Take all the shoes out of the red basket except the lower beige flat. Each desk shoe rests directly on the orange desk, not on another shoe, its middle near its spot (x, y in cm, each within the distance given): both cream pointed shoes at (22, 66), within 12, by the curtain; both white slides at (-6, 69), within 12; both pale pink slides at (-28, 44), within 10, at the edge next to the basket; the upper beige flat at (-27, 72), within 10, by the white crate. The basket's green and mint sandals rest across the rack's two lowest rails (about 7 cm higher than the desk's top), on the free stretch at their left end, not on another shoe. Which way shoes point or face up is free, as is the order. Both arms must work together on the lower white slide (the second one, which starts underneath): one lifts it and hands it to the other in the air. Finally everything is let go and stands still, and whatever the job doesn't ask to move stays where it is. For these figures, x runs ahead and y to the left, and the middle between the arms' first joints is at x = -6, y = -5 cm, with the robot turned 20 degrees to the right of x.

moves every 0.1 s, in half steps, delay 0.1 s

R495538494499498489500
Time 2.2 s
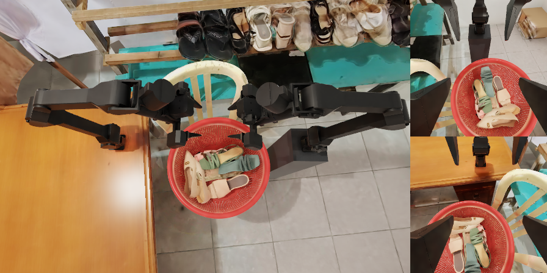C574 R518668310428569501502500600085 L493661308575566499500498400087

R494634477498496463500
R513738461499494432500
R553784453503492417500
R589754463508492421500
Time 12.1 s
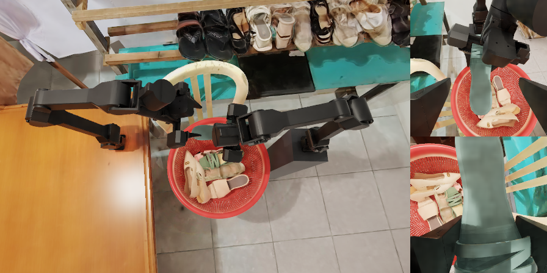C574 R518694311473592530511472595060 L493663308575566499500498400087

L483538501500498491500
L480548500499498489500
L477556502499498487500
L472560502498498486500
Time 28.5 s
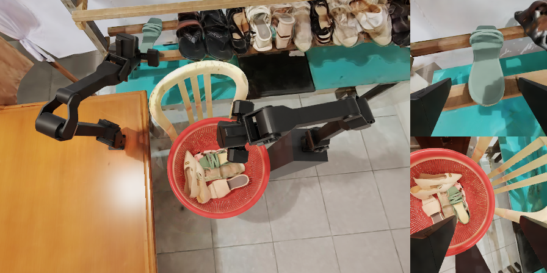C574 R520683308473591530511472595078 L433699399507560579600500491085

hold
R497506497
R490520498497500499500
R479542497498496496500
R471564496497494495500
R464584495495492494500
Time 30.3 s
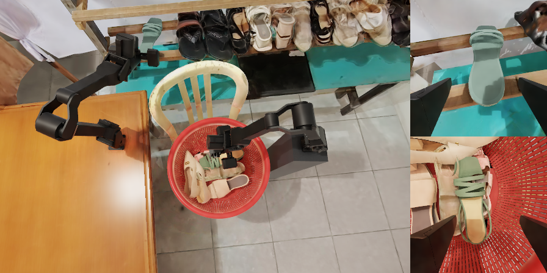C574 R521764310484599505481492598078 L433699399507560579600500491085

R557572500490490498500
R552556498492492497500
R543542498495492498500
R534530497495494498500
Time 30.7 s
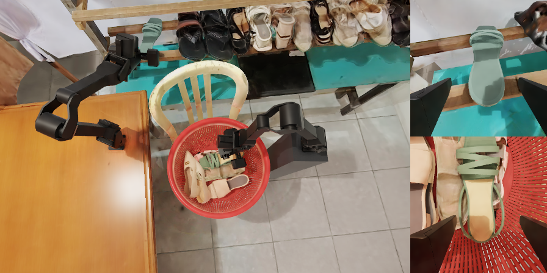C574 R531776310486599499476498597078 L433699399507560579600500491085

R520516500
R508504498
hold
hold
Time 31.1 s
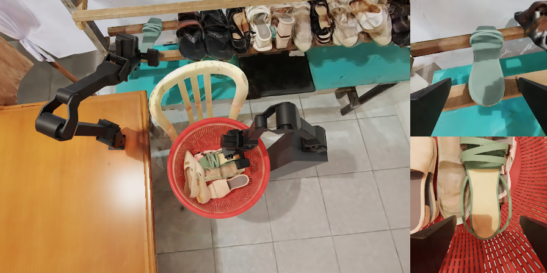C574 R533778310486599497474499597078 L433699399507560579600500491085

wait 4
R500514500
R498524501501498497500
R497530499
R497528499
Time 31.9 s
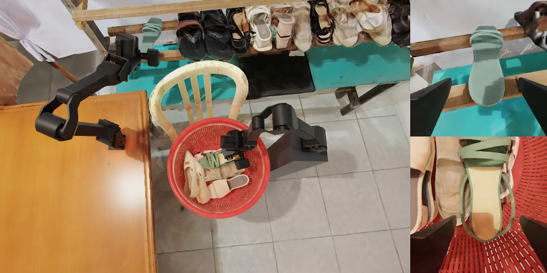C574 R533782310487599497474500596078 L433699399507560579600500491085

R498530501501500497500
R496530502
R498530501501498497500
R498520501
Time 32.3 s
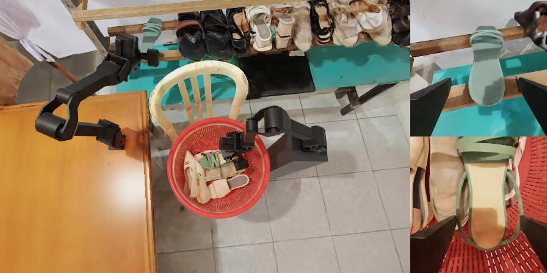C574 R533788310489599497473500596078 L433699399507560579600500491085

R496518500
R495524498
R493528499
R495530498
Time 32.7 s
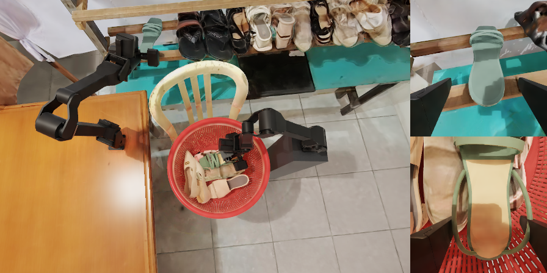C574 R533793309489599497473500596078 L433699399507560579600500491085

R493524499
R496512500
hold
R498500501500502500460
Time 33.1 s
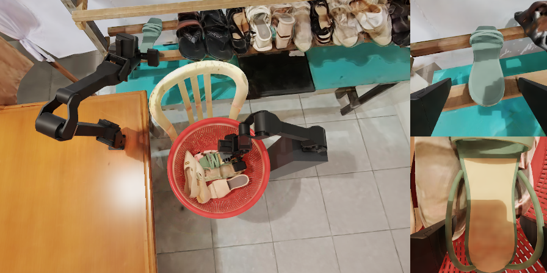C574 R532795309489599497472500596078 L433699399507560579600500491085

R498500501500502500460
R499500498500500500460
R498500501500500500460
R498500501500500500460
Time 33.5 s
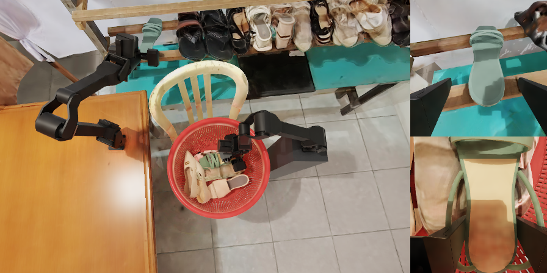C574 R532795309489599497473500596050 L433699399507560579600500491085

R499500498500500500460
R500500500500500500460
R500488500
R502476499
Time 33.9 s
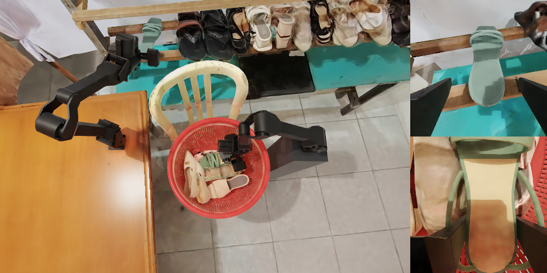C574 R532794309489599497473500596050 L433699399507560579600500491085

R498468501
R502470499
R500470500
R500470500
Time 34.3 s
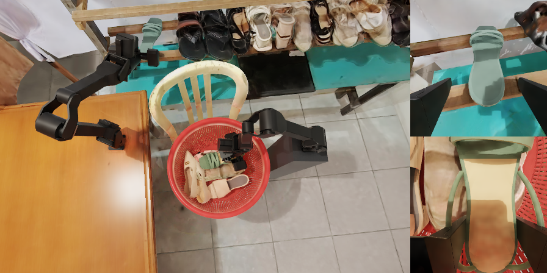C574 R532788309489599497473500596050 L433699399507560579600500491085

R500468500
R500470500
R502482499
R502494499
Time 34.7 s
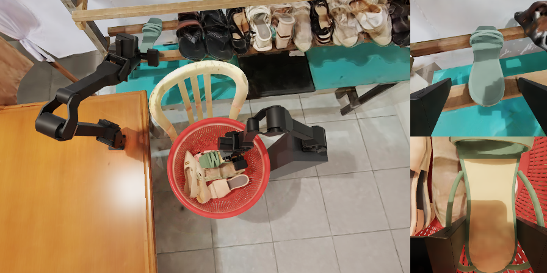C574 R532783309489599497473500596050 L433699399507560579600500491085

hold
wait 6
R496496500
R491488500500502500490
R478474501501504502490
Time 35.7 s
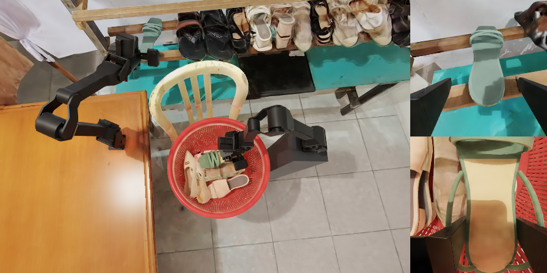C574 R531782309489599497473500596049 L433699399507560579600500491085

R466458503501506502490
R460442503501508502490
R457428502501508502490
R457414502501510502490
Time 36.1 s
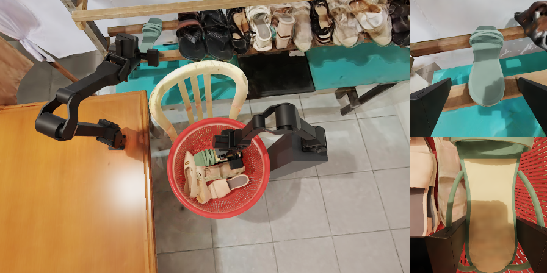C574 R524772310488599498478499597049 L433699399507560579600500491085

R459402502501512502490
R463388502501512502490
R470378501501512502490
R481370502501512502490
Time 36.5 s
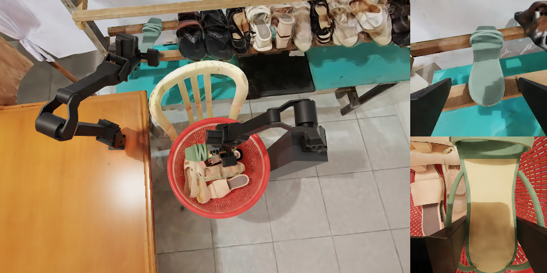C574 R516747310486599500486498599049 L433699399507560579600500491085

R495366503501514502490
R507364501501512502490
R518368501501512502490
R527374501502512504490
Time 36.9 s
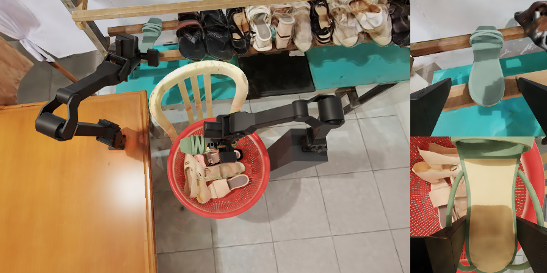C574 R517720310485599502495497600049 L433699399507560579600500491085

R534386502502510504490
R540398501499510503490
R540414501499508503490
R536430501501508502490
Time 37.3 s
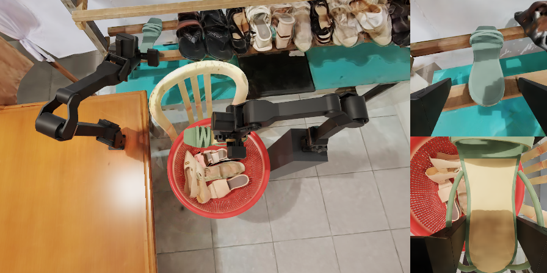C574 R524702310483599503500497600049 L433699399507560579600500491085

R527450501
R518470501
R507488501
hold
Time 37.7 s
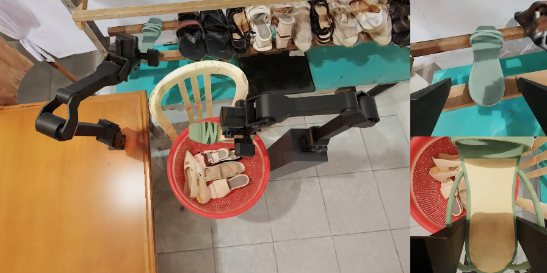C574 R528695310483598504503496600049 L433699399507560579600500491085

hold
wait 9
L519492493500508500500
L564470477499524503500
L616442451499546507500
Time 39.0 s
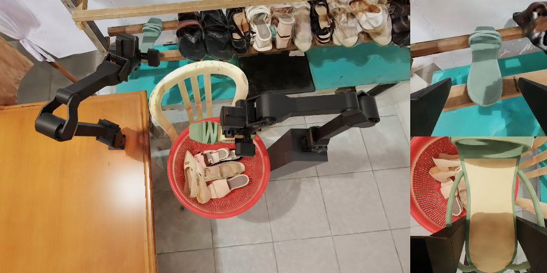C574 R528695310483598504503496600049 L438696398511560579599500485085

L642422421498560510500
L634420398498562510500
L606430400499554507500
L564452428500536504500
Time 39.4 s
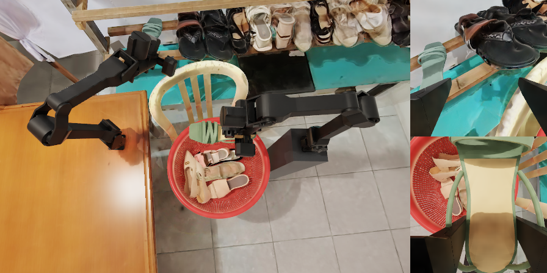C574 R528695310483598504503496600049 L463681380539563568585505447085

L525482469499516503500
L504496494
hold
hold
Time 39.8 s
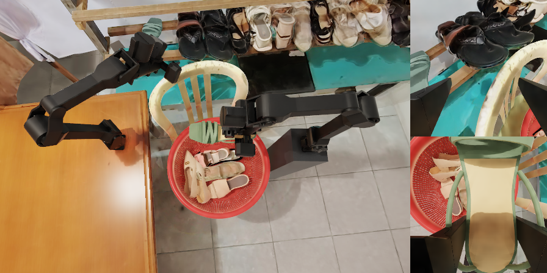C574 R528695310483598504503496600049 L466679376542563565581506442085

hold
L509500491500504500500
L532502465496516502500
L558506427494532505500
L575508390490546507500
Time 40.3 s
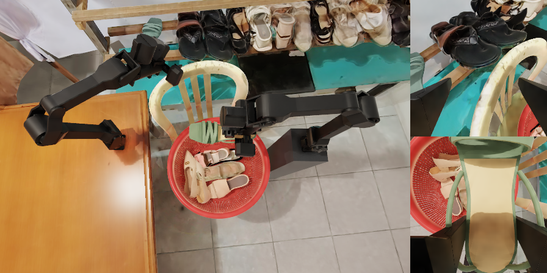C574 R528695310483598504503496600049 L472679369548565559574505433085

L581512361487556510500
L573508340488562512500
L558510325489564514500
L536508322489564514500
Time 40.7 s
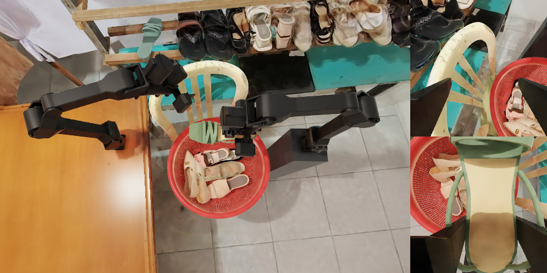C574 R528695310483598504503496600049 L486680339561573530540503409085

L517508333492560515500
L500508359493550514500
L492506393494538511500
L493502437496524506500
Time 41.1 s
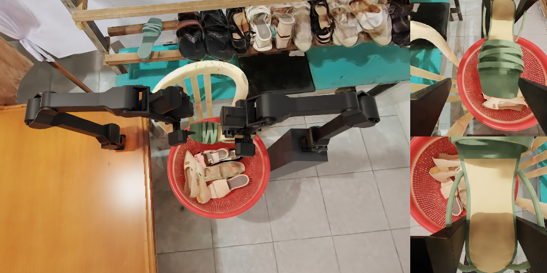C574 R528695310483598504503496600049 L487681311560580503506500400085

L497502475499510503500
L500500496
hold
hold
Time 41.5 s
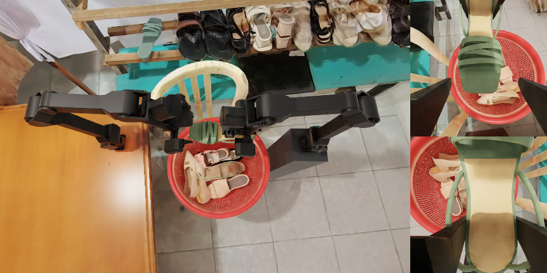C574 R528695310483598504503496600049 L486681307560580500501499400085

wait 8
L509508500499500498500
L517518503500500496500
L522522501499502494500
L522522501
L516514501498502496500
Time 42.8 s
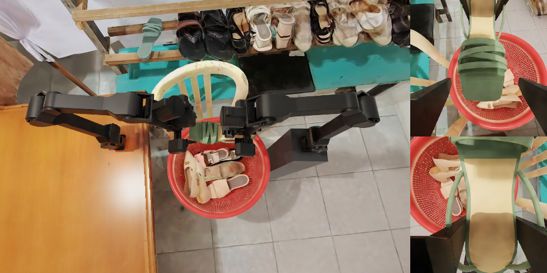C574 R528695310483598504503496600049 L490685308562578499501499400085

L514512502
L514514502500502496500
L515514500
L513518500500500496500
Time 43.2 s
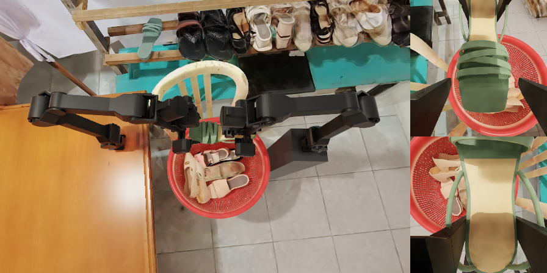C574 R528695310483598504503496600049 L493688308564577499500499400085

L514512502
L512514501
L509508500499502498500
L507508501
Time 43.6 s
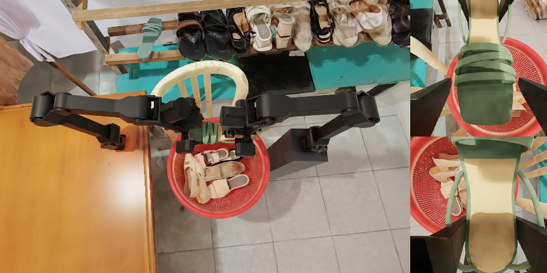C574 R528695310483598504503496600049 L495690309565576499500499400085

L507508501
L508508498
L506508499
L508508498
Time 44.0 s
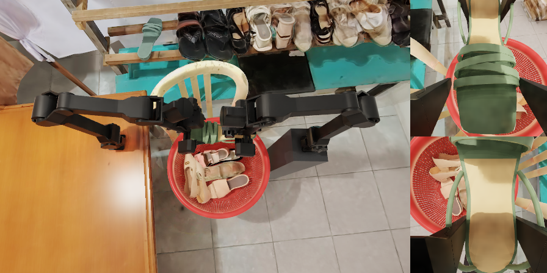C574 R528695310483598504503496600049 L497692309566576498499498400085

L506508499
L506506499
L504508500
L506508499
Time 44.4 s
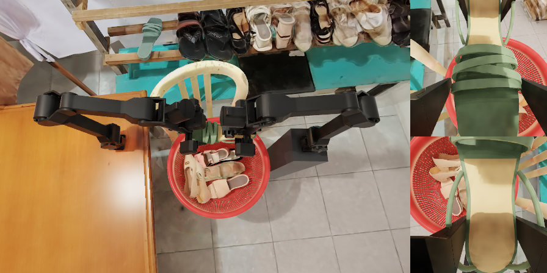C574 R528695310483598504503496600049 L498693309566576498499498400085

L506508499
L506508499
L507506501
L507506501
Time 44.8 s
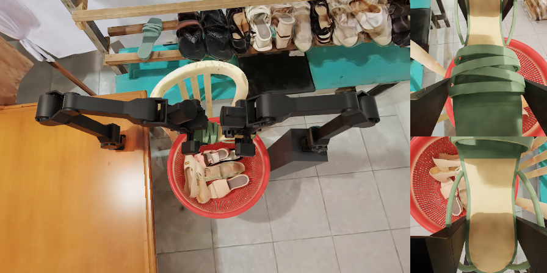C574 R528695310483598504503496600049 L499695309565576498499498400085

L504504498
hold
hold
L500500500500500500460
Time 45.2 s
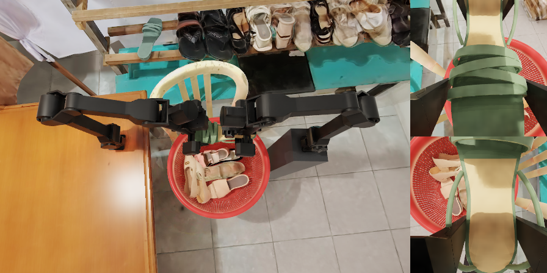C574 R528695310483598504503496600049 L499695309565576498499498400081

L500500500500500500460
L500502500500500500460
L500500500500500500460
L500500500500500500460
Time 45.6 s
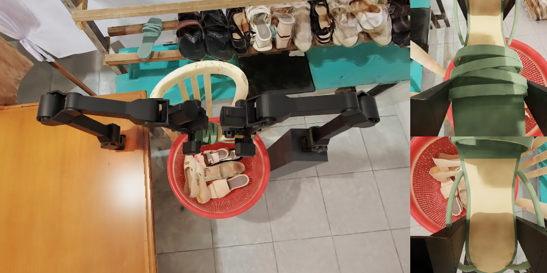C574 R528695310483598504503496600049 L499695309566576498499498400074

L500500500500500500460
hold
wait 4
R500500500500500500528
R498500501500502500528
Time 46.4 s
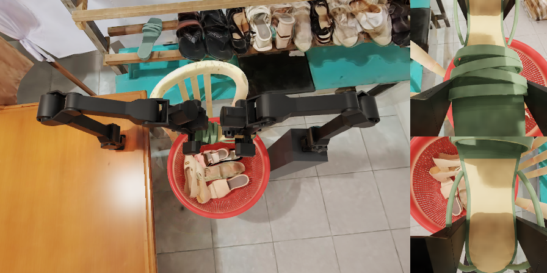C574 R528695310483598504503496600060 L499695309566576499500499400073

R500500500500500500527
R501500502500500500507
hold
L503496501
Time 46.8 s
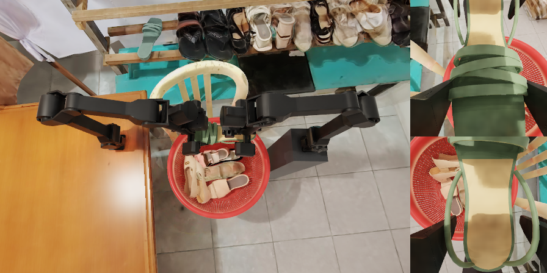C574 R528695310483598504503496600076 L499695308565576498499498400073

hold
hold
hold
R502490499500500500494
R504476500500500500494
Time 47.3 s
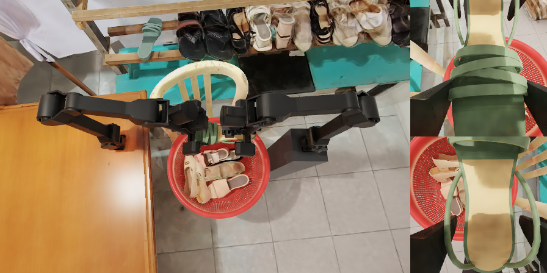C574 R528694310483598504503496600070 L499695308565576498499498400073

R504470498
R504470500
R504470500
R505470497
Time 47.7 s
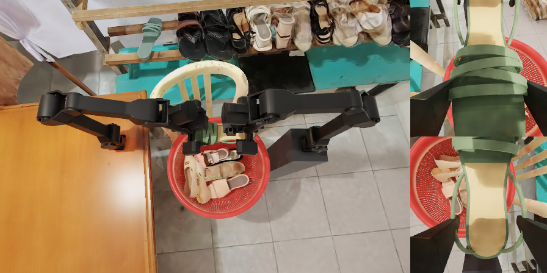C574 R529688310483598504503496600070 L499695308565576498499498400073

R505470497
R504470498
R503480501
R502492499
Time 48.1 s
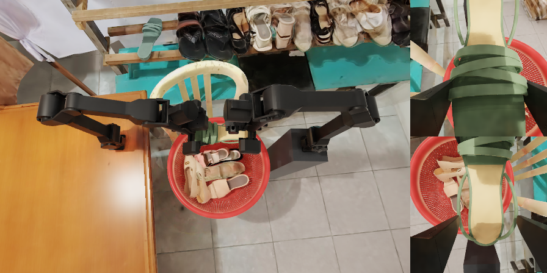C574 R530683310483598504503496600070 L499695308565576498499498400073

hold
hold
hold
L484498523499492503490
L441492572496470506490
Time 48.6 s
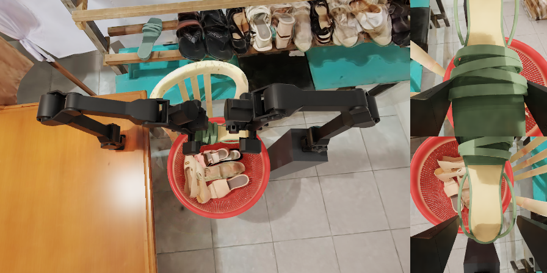C574 R530683310483598504503496600070 L499695309565576499500498400073

L389488618492446510490
L353492626488434512490
L352496600488438512490
L396500557492458506490
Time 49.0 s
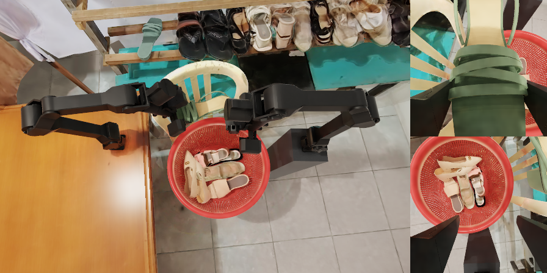C574 R530683310483598504503496600070 L472693333554582520544493410073

L455502521496482502490
L491500504
hold
hold
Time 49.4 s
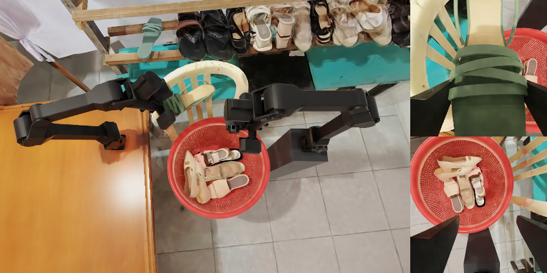C574 R530683310483598504503496600070 L468693334553582522548492413073

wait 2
L495496509502496499490
L477484531506486495490
L453470555510472489490
L430462572515462484490
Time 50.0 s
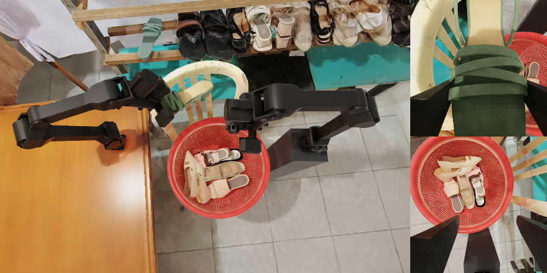C574 R530683310483598504503496600070 L462689341554578532558493419073

L415458573517456483490
L406460564519456484490
L409466551518458487490
L424474535516466492490
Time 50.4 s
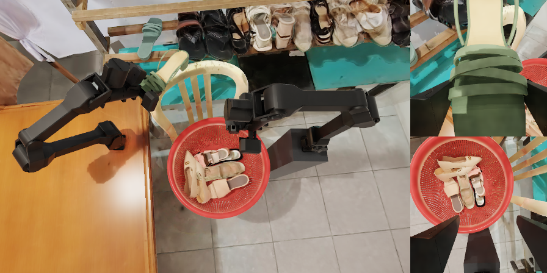C574 R530683310483598504503496600070 L447682352549568555577495437073

L451484518511480495490
L479494507505492497490
L496500502
hold
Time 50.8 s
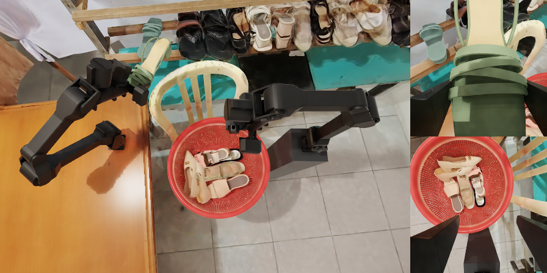C574 R530683310483598504503496600070 L441680355546564562582496444073

hold
hold
L497502508498496501490
L495506533499490503490
L488512569499480503490
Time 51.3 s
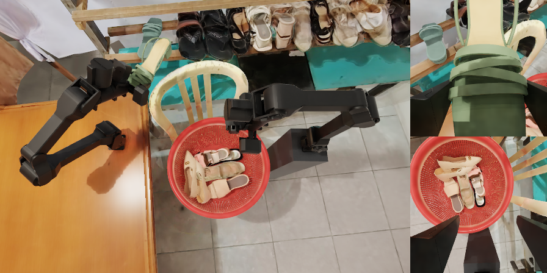C574 R530683310483598504503496600070 L440681359542564564585497448073

L477518601501470502490
L458532623499462503490
L434542632499458503490
L410554630498458501490
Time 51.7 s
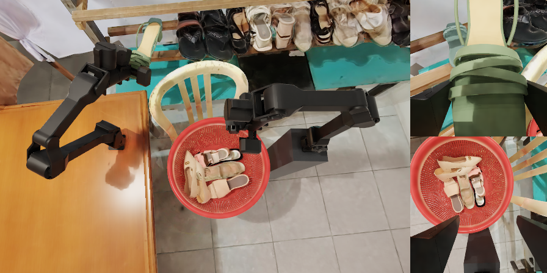C574 R530683310483598504503496600070 L430688383522565572596498473073

L392560619499458503490
L384562598499460503490
L389558574498466501490
L411548550498474501490
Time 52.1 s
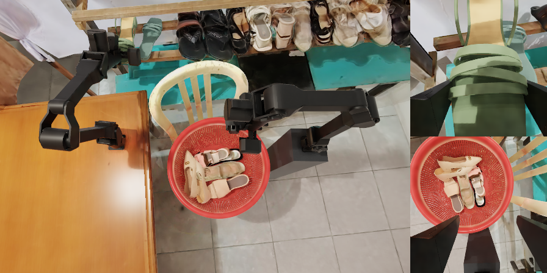C574 R530683310483598504503496600070 L411698400504566575600499496073

L444530526498484501490
L480512509
L495502503
hold
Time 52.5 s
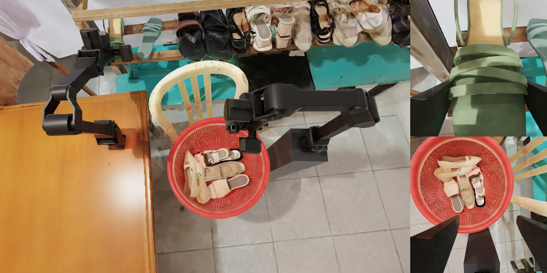C574 R530683310483598504503496600070 L404702404499567575600498503073

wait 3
L500510500503500501490
L499524498504500500490
L498532496
L497528497502502499490
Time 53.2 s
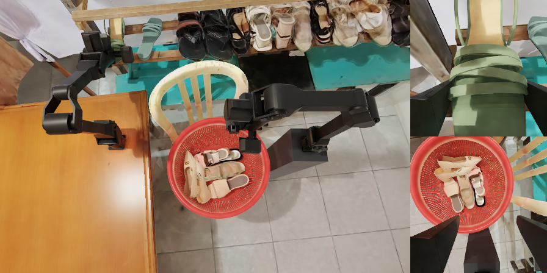C574 R530683310483598504503496600070 L404707403498565576600499503073

L499516498502502499514
L500506500500502500513
L502500499500500500513
hold
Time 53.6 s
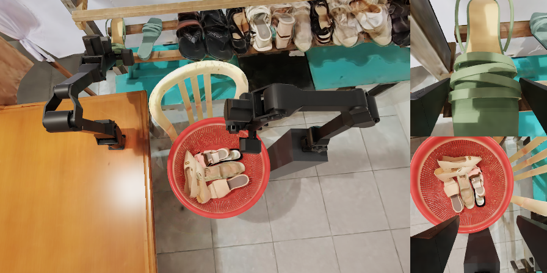C574 R530683310483598504503496600070 L404707404499564577600498502087

L501504497
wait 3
L499490494
L500480487
L500478480
